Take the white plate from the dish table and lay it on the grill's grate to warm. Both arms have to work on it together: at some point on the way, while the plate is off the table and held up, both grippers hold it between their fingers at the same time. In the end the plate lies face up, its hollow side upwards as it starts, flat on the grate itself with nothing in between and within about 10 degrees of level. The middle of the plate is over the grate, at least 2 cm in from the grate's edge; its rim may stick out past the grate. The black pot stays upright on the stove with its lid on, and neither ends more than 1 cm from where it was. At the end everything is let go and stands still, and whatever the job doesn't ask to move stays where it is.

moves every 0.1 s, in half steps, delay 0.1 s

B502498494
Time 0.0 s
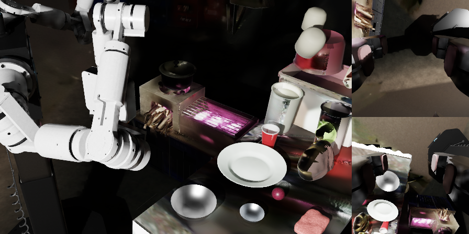C534 R455697496499600498416500554101e462641439 L420723721496600495463494407102e383681738 E500547

R497502497 L505500498 B503496488
R497504497 L505500498 B505495483
B506493480
B506493478
B506492477
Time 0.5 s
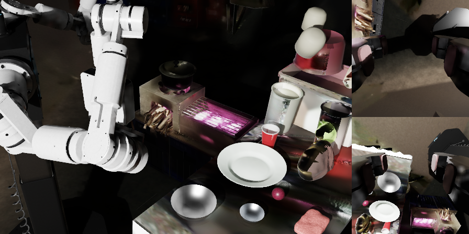C534 R454697492499600498418500557101e460641435 L425723718496600495461494408102e388681736 E500547

B506492477
B507492477
B507492477
B507492476
B507492476
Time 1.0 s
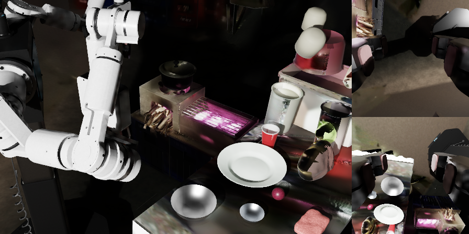C534 R453697486499600498421500561101e455641429 L435723712496600495456494410102e399681732 E500547

B507492476
B506492476
B506492476
B506492476
B507492477
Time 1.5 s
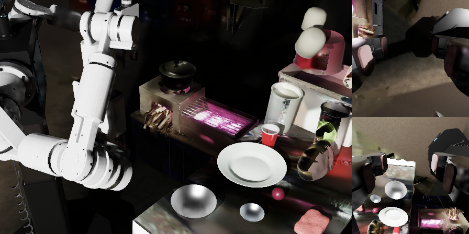C534 R450697479499600498424500565101e450641422 L444723706496600495452494413102e409681728 E500547

B507492477
B507493477
B507493476
B506493476
B506492476
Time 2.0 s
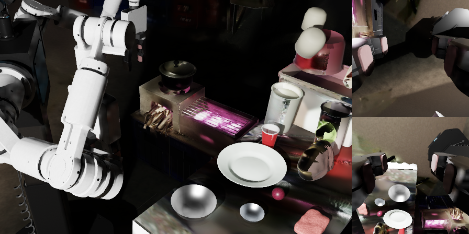C534 R448697473499600498427500568101e445641415 L453723700495600495448494415102e419681723 E500547

B506492476
B507492476
B507492476
B505494482
B504496488
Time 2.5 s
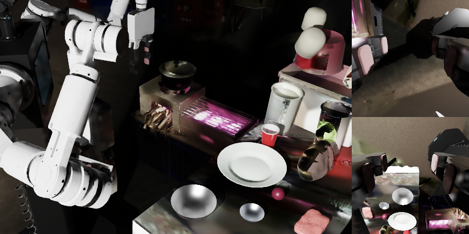C534 R445697467499600498430500572101e440641410 L461723693495600496444494418102e427681719 E500547

B502498493
hold
hold
hold
hold
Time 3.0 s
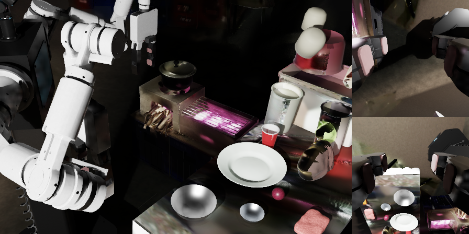C534 R444697465499600499431500573101e437641408 L463723691495600496442494419102e431680718 E500547

R513506513500506498500 L509502491498496498500
R524512525503512494500 L520506480494492497500
R537518536503518492500 L533510471492488497500e489492525
R550524543503522490500 L540514464490486495500e489492527
R561530552505526488495e494480501 L550518459489482493494
R568536559505530486495e492472501 L559518452487480493494
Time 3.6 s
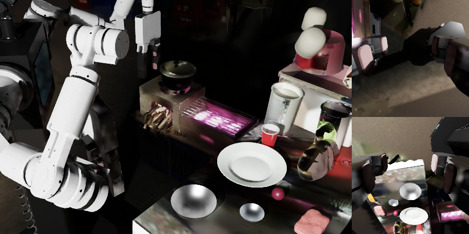C534 R455702477507600502446502584092e439641410 L474725682502599487452490413092e430681719 E500547

R575540558506532484500 L561520450486478495500
R576538562508532485495 L566520446484478494496
R574540562509532487488 L566522448485480492489
R573542558509530487500e505478515 L566524448487478493500
R575544558510530485496e503472514 L566524448484478494491
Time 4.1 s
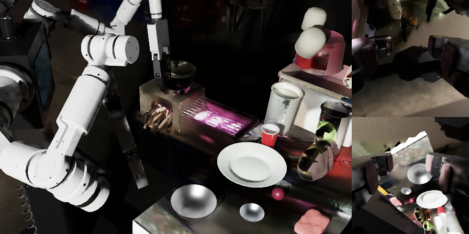C534 R477713494522597506475500597085e442638414 L492731668513596475471480407084e430687715 E500547

R577544554510530485493 L565524450484480494494
R573544554511530487496 L567526451484480494496
R571546555511530487492e519484530 L565528450484478496492
R571546553511528487496e515478532 L563528452484478496496
R571546549514528485492 L563528452484480496492
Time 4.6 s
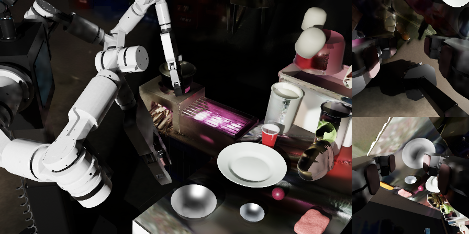C534 R498724509538592508505489599053e445634421 L511737655524591465488467406053e429695708 E500547

R570548547514530485496 L563530452484480496496
R567550551515528487492e522488542 L563532452484478496492
R565550551517526488496e518484540 L563532452482478496496
R566550541516526485493 L559534454482480496493
R566548543518526486496 L559536456482478496496
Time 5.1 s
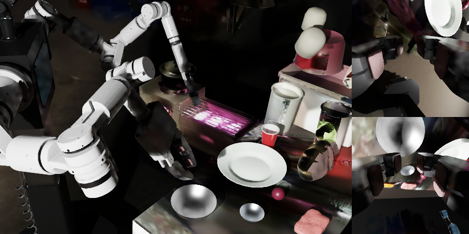C534 R518736522553584510530471591045e451633431 L529745642536583457505452412046e427705700 E500547

R562550544520524486500e523506547 L559536454482478496495e483544454
R558556542521524488500e519502546 L557540455482478496500
R561554536521524488500 L557540454480478496500
R558554538525522488500 L557542455480476498500
R559556534525520490500 L555544457480476498500
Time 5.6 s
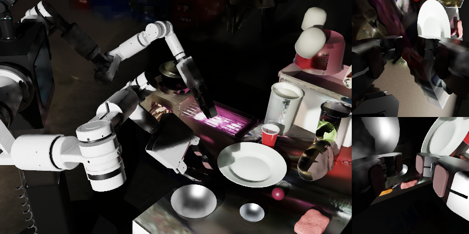C534 R536749534566574514544447572040e457638443 L547754631550573453522437425040e421716689 E500547

R557556532527520493500e515504548 L555544455478476496500
R559556528527520493500e514492558 L553548457478476496500
R560554522525518494500 L548548461478476496500
R556552520526516497500 L544546462478476496500
R547542515522512498500e507496545 L533542467480480496500e470528479
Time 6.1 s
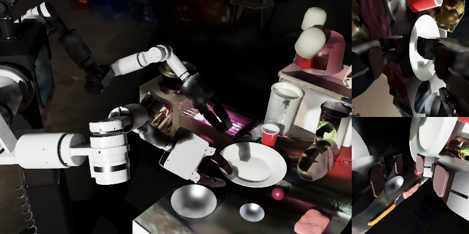C534 R552762542573565520552428545039e461642454 L562765620564560453534423446040e414726677 E500547

R539534510516508500500e506492543 L525534472484484496500e475522493
R529524507512506499500 L516526484490490497500
R519514506510504501500 L509522489492492499500
R508508501506502501500e501494514 L505510494496496500500
Re501490514 L498504498e501500512
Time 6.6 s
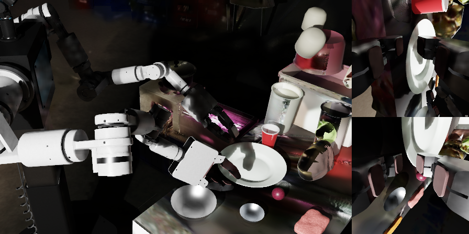C534 R559768544574563524555423534039e463643460 L566771616570554454537417458040e408730673 E500547

Le503500514
hold
hold
hold
hold
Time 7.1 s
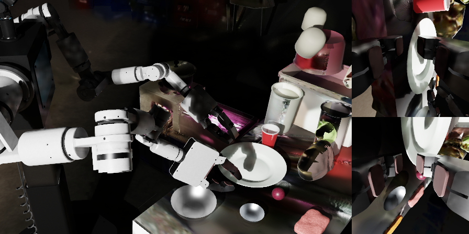C534 R559768544574563524554423534039e463642463 L566772616570555454537417458040e409730674 E500547

R508508505 L512508501
R515516508 L524516502
R517524510e503492551 L526514499
R515528512498502502500e502490562 L529508495e526478519
R521520510 L530504485e528476517
R529508513 L526502481
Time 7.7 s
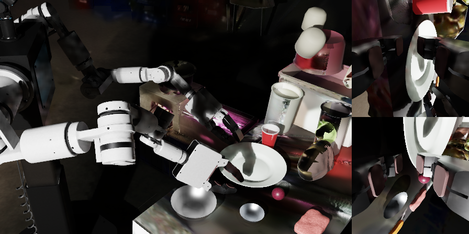C534 R564773547574564523555424534039e463641472 L573775615570555454537417458040e414726675 E500547

R531504513e497488552 L526498479
R530500517e494480562 L525498474
R530498519 L521498472
R528498523 L517498470e522478502
R521498526e490492557 L513498469e519482506
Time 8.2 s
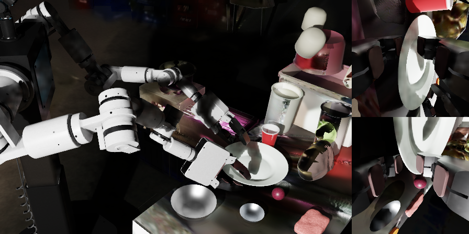C534 R571774552574564523555424534040e462640483 L579774607570554454537417458040e420721673 E500547

R515496526e488488563 L507500471
R507498511498498498489 L504500484500500502488
R504498504500500498489 L501498494498500502488
hold
hold
